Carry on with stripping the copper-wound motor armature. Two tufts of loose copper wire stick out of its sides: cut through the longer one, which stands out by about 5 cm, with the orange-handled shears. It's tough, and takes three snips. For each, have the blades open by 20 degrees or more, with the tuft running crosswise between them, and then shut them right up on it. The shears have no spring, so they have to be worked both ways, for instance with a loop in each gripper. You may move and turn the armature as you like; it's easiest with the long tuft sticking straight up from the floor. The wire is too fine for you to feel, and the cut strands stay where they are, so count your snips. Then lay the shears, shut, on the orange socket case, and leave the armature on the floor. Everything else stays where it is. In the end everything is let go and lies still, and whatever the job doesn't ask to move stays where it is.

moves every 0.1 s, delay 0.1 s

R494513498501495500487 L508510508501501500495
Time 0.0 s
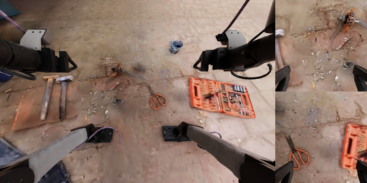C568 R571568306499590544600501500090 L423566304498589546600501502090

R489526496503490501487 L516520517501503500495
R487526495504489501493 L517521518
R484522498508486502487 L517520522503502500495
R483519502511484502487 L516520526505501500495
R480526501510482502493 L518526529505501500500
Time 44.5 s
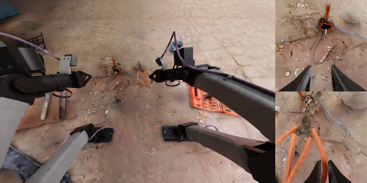C568 R522604315434566536574553541009 L434587306524573564597482484028

R526499486500498506492 L492500499
R535503482500499505492 L492500500
R527505482498499503492 L491499501498497500500
R525507479497498503492 L490499501498496500500
R526507477497498503492 L490499501498496500500
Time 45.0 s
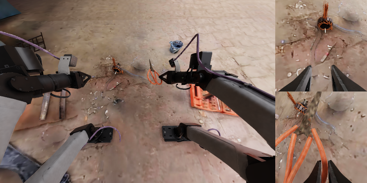C568 R534603314435563543576552540009 L434587306526573563597483481028

R535509475497500504492 L490499501498496500500
R525507477496499504492 L490499501498496500500
R522507476496498505492 L490499501498496500500
R523507475497498505492 L490499501498496500500
R531507474497500506492 L491500502498496500500
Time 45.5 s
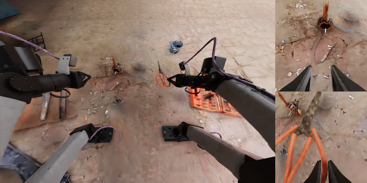C568 R549605311440564548580549535009 L433587306525573563597482482028

R520506478497499506492 L494501501498497500500
R517506477497498507492 L496502500
R519506478497498508492 L497501500
R528506477497500509492 L497500500
R519502482497499509492 L496500500
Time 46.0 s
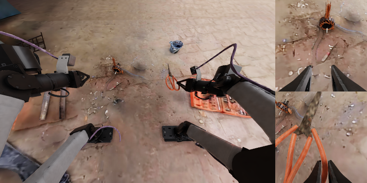C568 R565609306446566552584546529009 L433587306525574562597482483028

R516498484499498509492 L496501500
R518496484501499509492 L496501501
R527498482500502510492 L497501501
R517497484500501510492 L497501501
R515496485500500509492 L497501501
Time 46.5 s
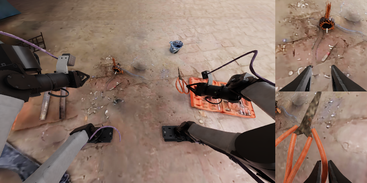C568 R580611302451567556587543524009 L433587306525574562597482483028

R517497484500501508492 L497501501
R526498483500503507492 L497501501
R518498485500502508492 L497501501
R516499485499501506492 L497501501
R518501484498502504492 L497500501
